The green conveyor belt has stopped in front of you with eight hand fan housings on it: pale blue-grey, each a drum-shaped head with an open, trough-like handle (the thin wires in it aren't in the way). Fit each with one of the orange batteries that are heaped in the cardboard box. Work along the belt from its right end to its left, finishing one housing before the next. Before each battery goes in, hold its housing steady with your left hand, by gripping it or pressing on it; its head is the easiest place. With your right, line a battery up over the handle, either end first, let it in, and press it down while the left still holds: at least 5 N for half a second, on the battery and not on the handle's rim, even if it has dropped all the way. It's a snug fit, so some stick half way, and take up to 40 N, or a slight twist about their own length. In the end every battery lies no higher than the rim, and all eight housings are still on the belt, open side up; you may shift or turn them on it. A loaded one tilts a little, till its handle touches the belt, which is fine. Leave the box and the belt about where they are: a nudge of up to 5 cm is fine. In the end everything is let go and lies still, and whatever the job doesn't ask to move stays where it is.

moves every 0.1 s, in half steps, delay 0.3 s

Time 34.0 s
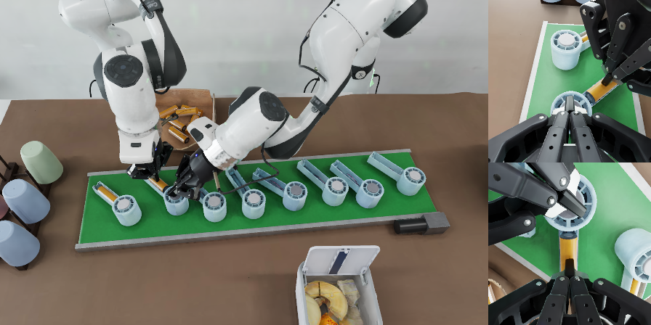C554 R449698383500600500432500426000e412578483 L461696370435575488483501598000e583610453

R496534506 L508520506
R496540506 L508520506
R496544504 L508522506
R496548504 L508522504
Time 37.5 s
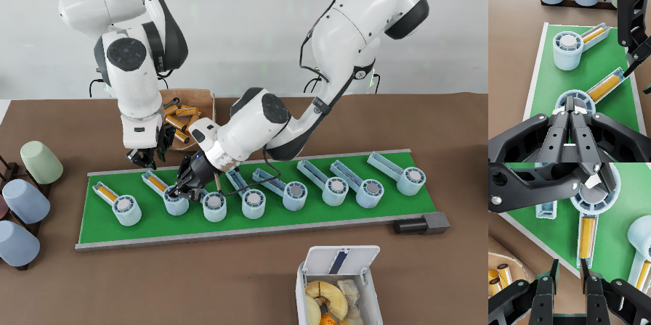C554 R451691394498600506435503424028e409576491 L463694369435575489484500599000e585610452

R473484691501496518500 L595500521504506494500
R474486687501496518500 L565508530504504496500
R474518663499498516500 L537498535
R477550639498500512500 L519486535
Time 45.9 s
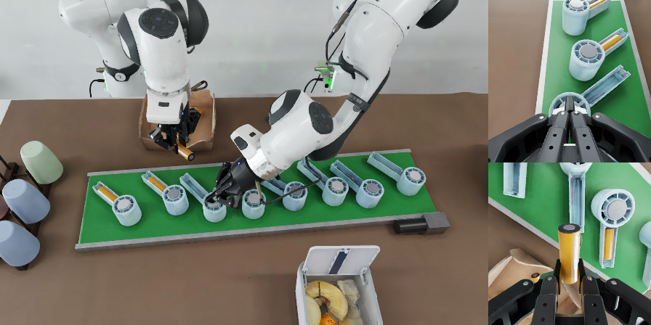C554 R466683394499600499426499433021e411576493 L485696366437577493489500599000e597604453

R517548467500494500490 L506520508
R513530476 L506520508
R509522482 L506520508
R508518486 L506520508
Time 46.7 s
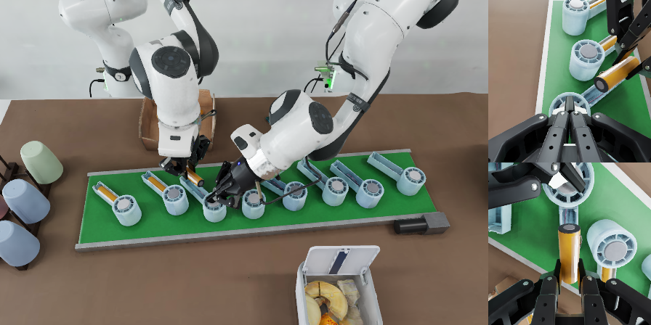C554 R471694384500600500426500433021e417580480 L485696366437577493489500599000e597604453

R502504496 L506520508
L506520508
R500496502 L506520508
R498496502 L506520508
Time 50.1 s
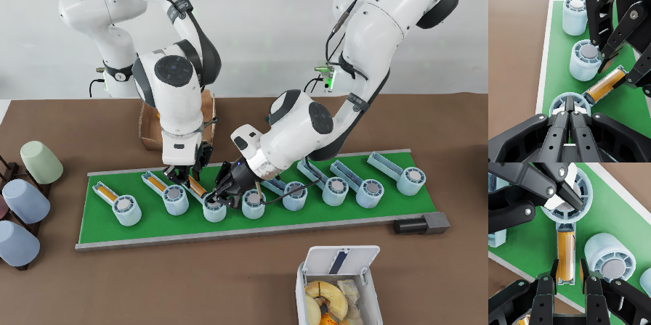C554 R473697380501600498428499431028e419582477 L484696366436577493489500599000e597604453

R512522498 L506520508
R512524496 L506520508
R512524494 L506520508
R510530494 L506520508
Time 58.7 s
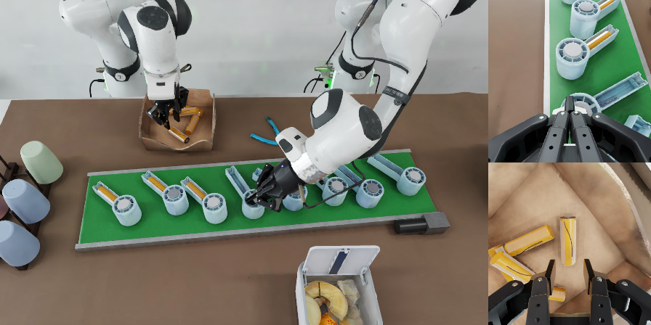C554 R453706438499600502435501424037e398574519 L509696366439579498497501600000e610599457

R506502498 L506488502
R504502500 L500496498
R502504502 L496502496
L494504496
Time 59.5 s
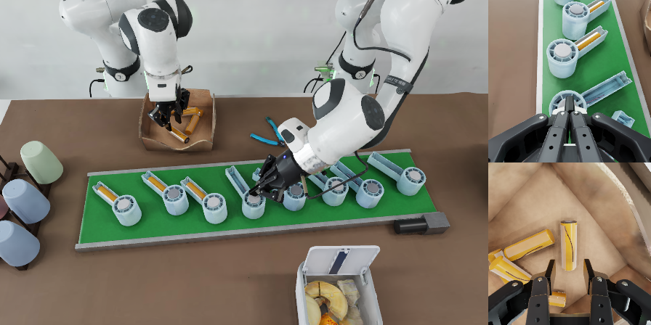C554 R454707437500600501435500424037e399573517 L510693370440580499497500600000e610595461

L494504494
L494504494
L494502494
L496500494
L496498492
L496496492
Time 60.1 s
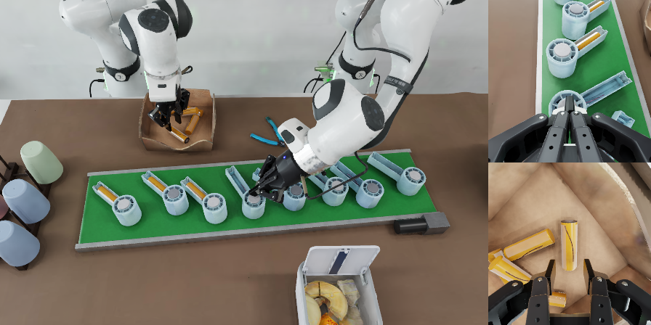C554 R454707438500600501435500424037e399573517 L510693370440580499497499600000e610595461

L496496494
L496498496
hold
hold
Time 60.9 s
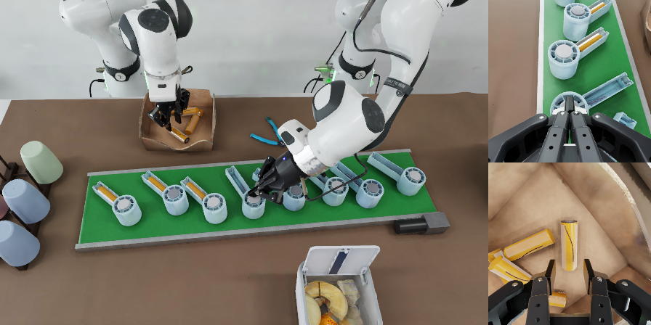C554 R454707438500600501435500424037e399573517 L510693369439579499497499600000e610596460

hold
R500510498 L502506498
R500522498 L502514500
R500536500500502502500 L502516500
R500544500 L502518500
R500546500 L502518502
R500542500 L504516502
R500530498 L504516502
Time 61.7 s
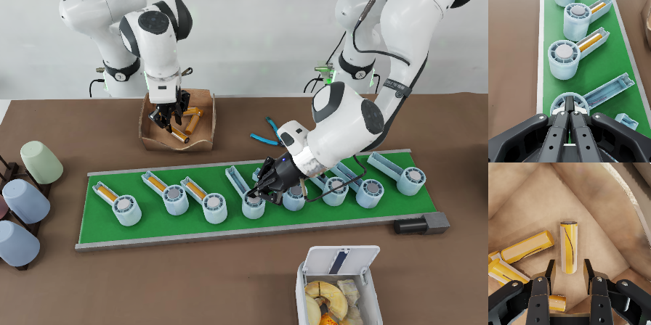C554 R454710437500600500435500424037e400573516 L509694369439579499497499600000e610596460

R498516498 L506516502
R498508498 L506514502
L506510502
L506510502
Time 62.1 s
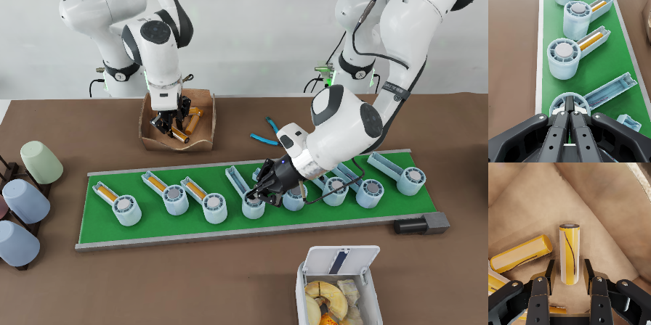C554 R454715438500600501435501424037e403573511 L509696369438579499497499600000e611597459

L506510502
L506510502
L508510502
R496500496 L508510502
R496500496 L508510502
R496500496 L508510502
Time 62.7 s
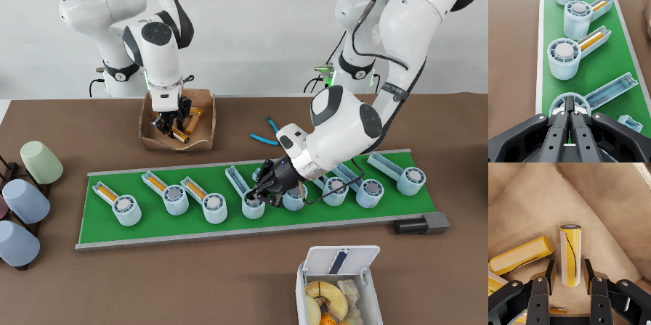C554 R454716438500600501435501424037e404573510 L509696369438579499497499600000e610597458

L508510502
L508510502
L508510502
L508510502
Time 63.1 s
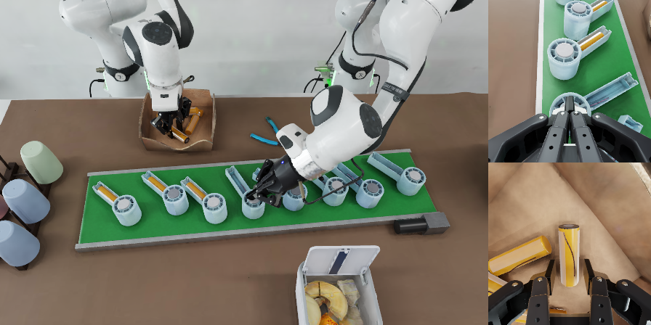C554 R454716438499600501434500425037e404573510 L509696369438579499497499600000e610597458

L508510502
R502500500500502500463 L506512504
R502500500500502500463 L506514504
R502500500500500500464 L506516506
R500500500500500500479 L504518506
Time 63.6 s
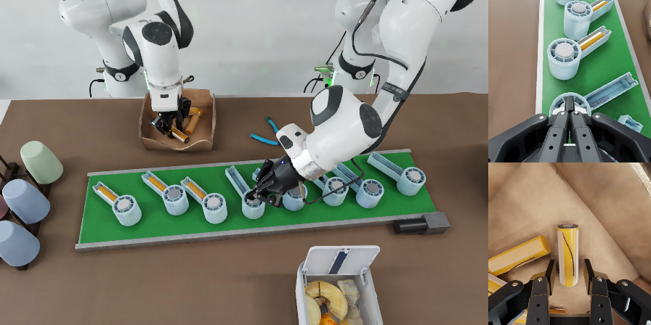C554 R454716437499600500434500425037e404573510 L509696369438579499497499600000e610597458

R500476498500500500479 L504518506
R500454498500500500479 L506518506
R500408500 L506518508
R498368502 L506518508
R508336490500506498490 L506518508
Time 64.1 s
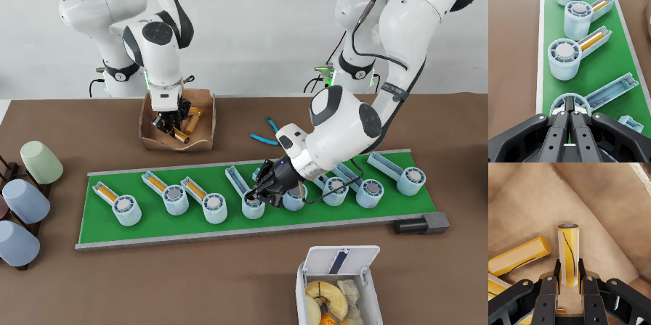C554 R454716437499600500434500425021e403573511 L509696368438579498497499600000e610597458

R521322483498510496490 L506518508
R550356454498516496490 L506518508
R576396431500520496490 L506518508
R599446409502524496490 L506518508
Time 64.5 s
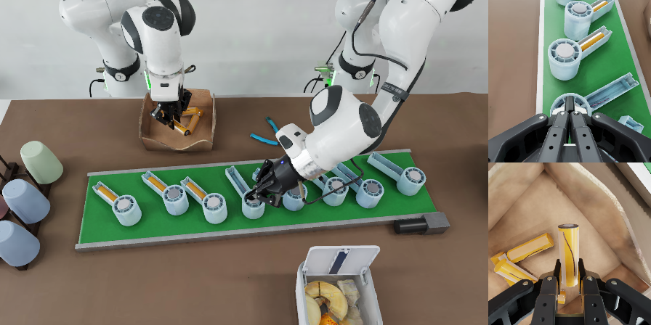C554 R455701435498600501433499426021e400573517 L509696368438579498497500600000e610597458

R616480396506526498490 L506518508
R622502384508526500490 L506518508
R626508376510526502490 L506518508
R626508372508524502490 L506518508
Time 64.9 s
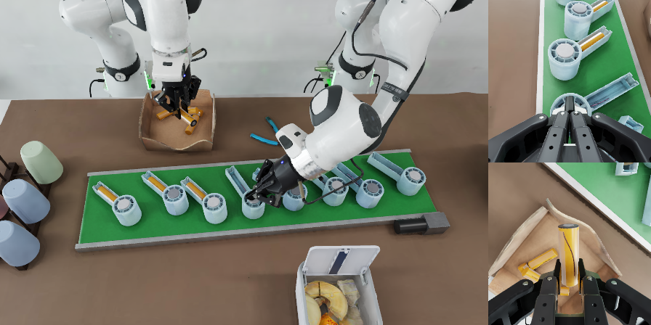C554 R465684425500600497425498433021e400574517 L509696368438579498497500600000e610597458

R624504372508522500490 L506518508
R612518384506516500490 L506518508
R600532393506512502490 L506518508
R577548419506506502490 L506518508
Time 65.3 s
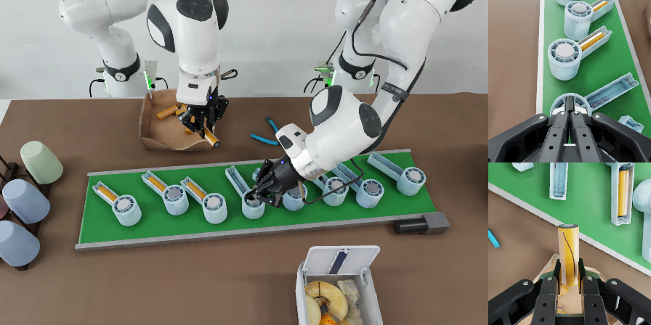C554 R483685408501600498417499444021e412575497 L509696368438579498497500600000e610597458

R560558438506502502490 L506518508
R541550459 L506518508
R529536475 L506518508
R520514487 L506518508
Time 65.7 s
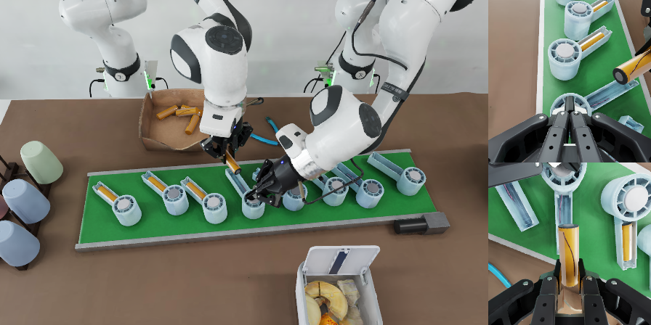C554 R496691392501600499414500449021e422582479 L509696368438579498497500600000e610597458

R516498495 L506518508
R512488498 L506518508
R510486502 L506518508
R510488502 L506518508
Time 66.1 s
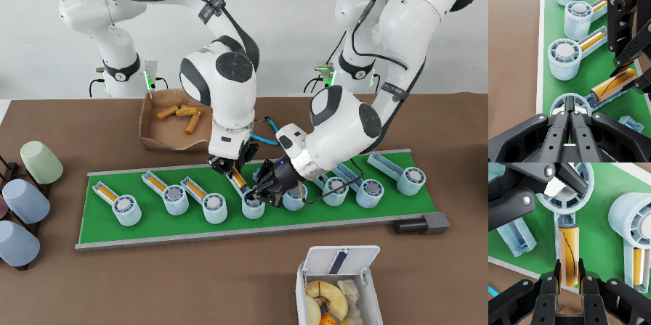C554 R499698388500600501414501450021e426587472 L509696368438579498497500600000e610597458

R508490504 L506518508
R506490504 L506518508
R502494504 L506518508
R496496502 L506518508
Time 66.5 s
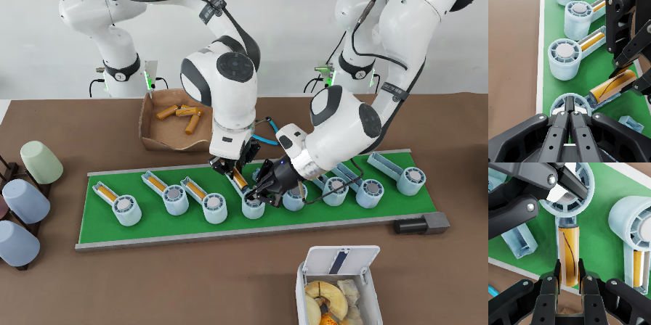C554 R500698387500600501414501450021e427587471 L509696368438579498497500600000e610597458

R494496502 L506518508
R492498500 L506518508
R496498502 L506518508
R498498502 L506518508
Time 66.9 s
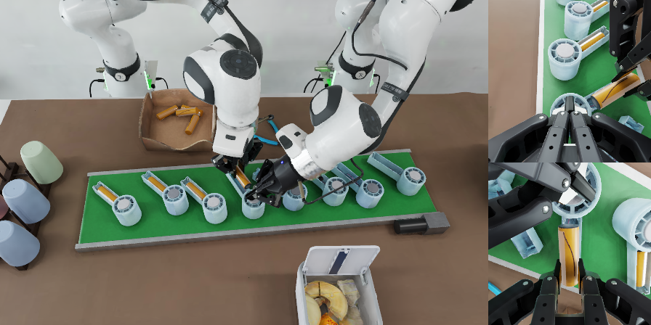C554 R501697388500600500414501449021e427587472 L509696368438579498497500600000e610597458

L506518508
L506518508
L506518508
L506518508
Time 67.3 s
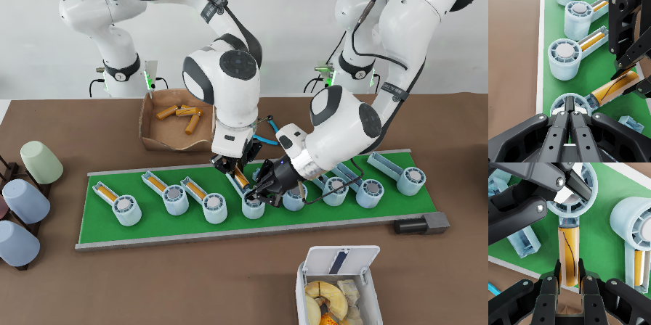C554 R501697388500600501414500449021e427587472 L509696368438579498497500600000e610597458

L506518508
L506518508
L506518508
R498504502 L506518508
R498510502 L506518508
R498518502 L506518508
R498526504 L506518508
R498530504 L506518508
R498532504 L506518508
R500530502 L506518508
R502528500 L506518508
R504526498 L506518508
R504524496 L506518508
R506522496498500498514 L506518508
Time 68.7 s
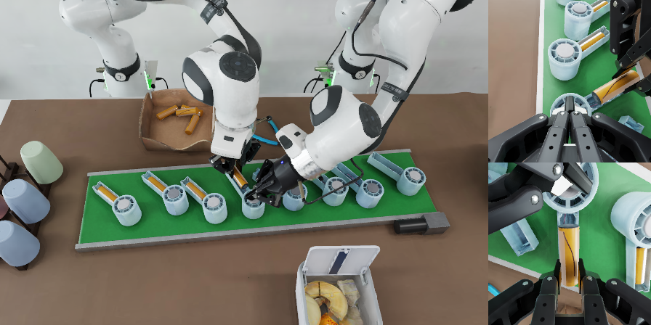C554 R500698389499600502414500449021e427587472 L509696368438579498497500600000e610597458

R506522496498500498507 L506518508
R504520496498500498507 L506518508
R502514498 L506518508
R500490498 L506518508
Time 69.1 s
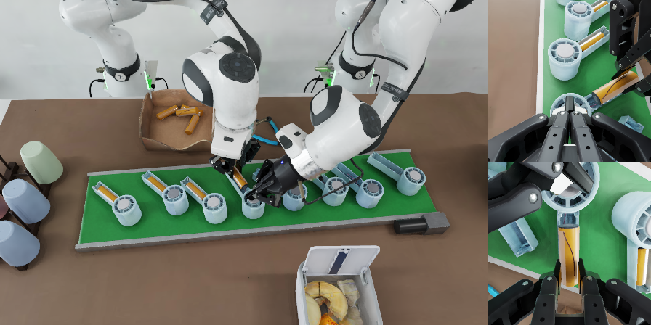C554 R500699389499600501414500449024e427587472 L509696368438579498497500600000e610597458

R500466500 L506518508
R506460486 L506518508
R515456474 L506518508
R511462478 L506518508
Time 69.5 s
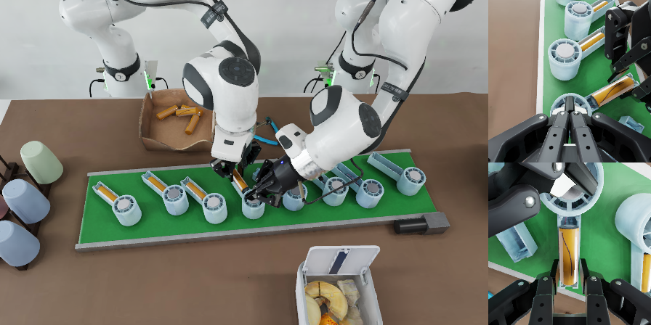C554 R500702388500600501414500449028e428588471 L508696368438579498497500600000e610597458

R509472484 L506518508
R504486492502500502472 L506518508
R504496496504500502472 L506518508
R502508496504500502472 L506518508
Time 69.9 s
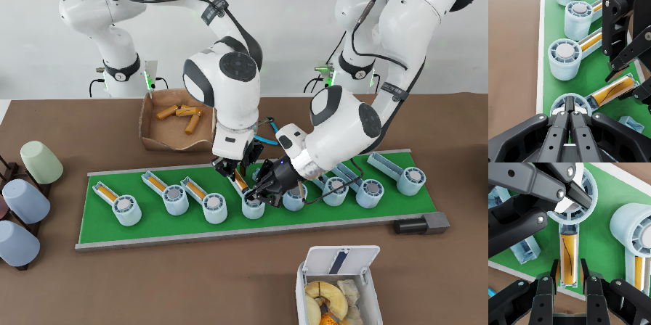C554 R502697386501600499414501449028e428588471 L508696368438579498497500600000e610597458

R502516496504500502488 L506518508
R504522496 L506518508
R504524494 L506518508
R506526494 L508518508
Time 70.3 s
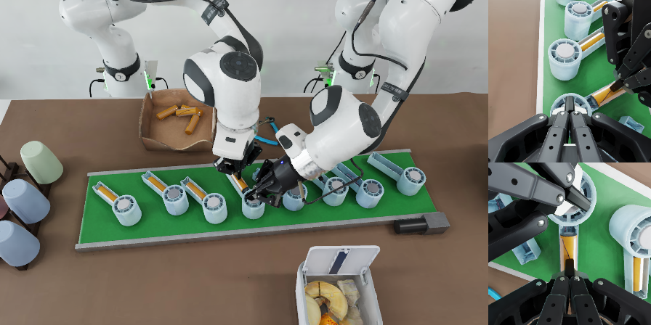C554 R502698386501600499414500450000e428588471 L508696368438579498497500600000e610597458

R506532494 L508518508
R506538494 L508518508
R506542494 L508518508
R504548494 L508518508
R504554494 L508518508
R504560496 L508518508
R502566498 L510520508
R502570498 L510520508
R500574500 L512520508
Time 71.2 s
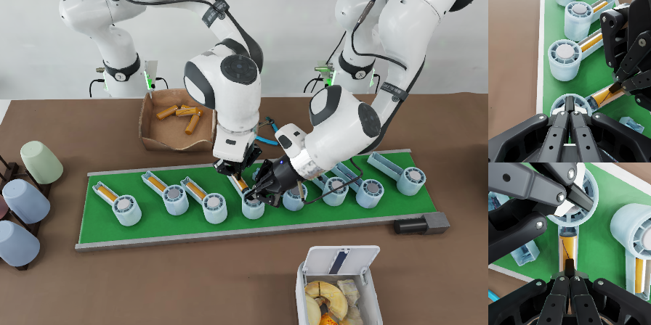C554 R501699386500600500414500449000e428588470 L508696368438579498497500600000e610597458

R500578500 L514522506
R498580502 L516522507
R498566502 L514520506
R498554502 L518524509
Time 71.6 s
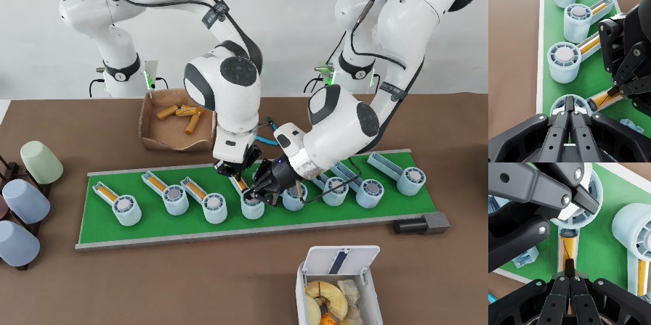C554 R501701386501600500414500449000e428589470 L507696369438578498497500600000e610597458

R500534498 L518524507
R504514492 L518524507
R504514492 L518524507
R504514492 L518522509
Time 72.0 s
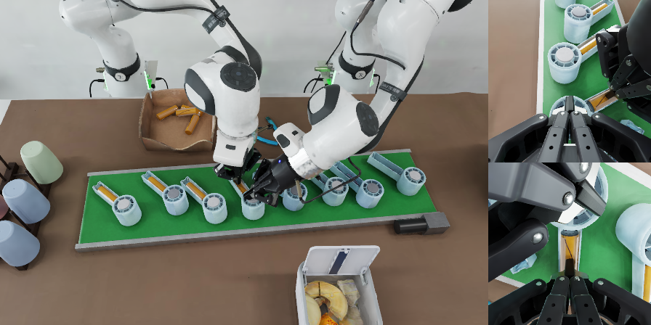C554 R502703386501600499414500449000e429589469 L507695368438578498497500600000e610598458

R504514492 L518522509
R504514492 L518522509
R504514494 L518522509
R504514494 L518522509
R504514494 L516522509
R504514494 L516522509
R504516494 L516522509
R504516494 L516522509
R504516494 L516522509
R504516494 L516522509
R504516494 L516522509
R504492494 L516522509
R504470494 L516522509
R496430508502498498532 L516502509
R485394526502494494532 L512480512502504496500
R462392563501486484532 L527456519502506494500
R443400598501478474519 L547434524502508494500
R420430629503468464506 L577438529502510492500
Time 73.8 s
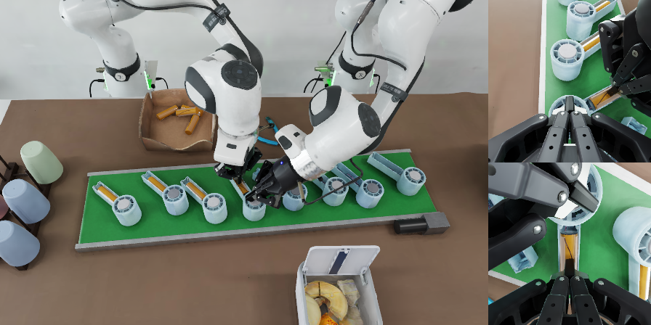C554 R502701385501600499414500449007e428589470 L508696368438579497496501600000e610597458

R405456647501464458500 L601446533502510492500
R397474655500458454500 L613464540502510492500
R395482655500456452500 L612478548502510494500
R397484653500454450500 L598490551502508496500
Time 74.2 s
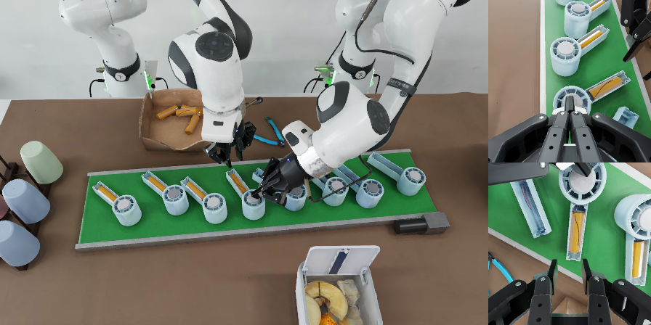C554 R498689394513599502420512441032e421581481 L514692368439579499499500600000e612595461

R401482647502452450500 L586496551502508498500
R405480647504450448500 L558502546504506498500
R413476651508448446500 L535506539
R421476657510446446500 L513496532
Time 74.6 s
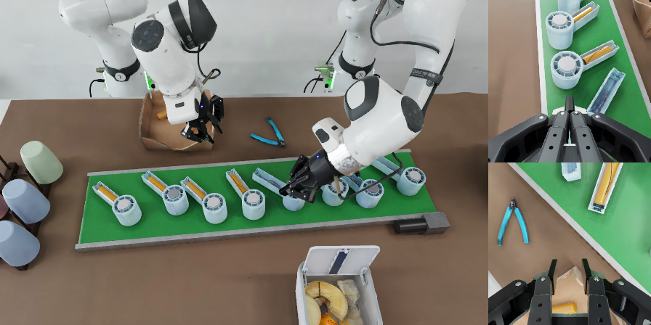C554 R485689414535593510440531426032e409574499 L530692370442581501504501600000e617592466

R425478660512448446500 L501486528
R439508642510456452500 L499480522
R454536621507464458500 L499478520
R479558581503476470500 L499478520
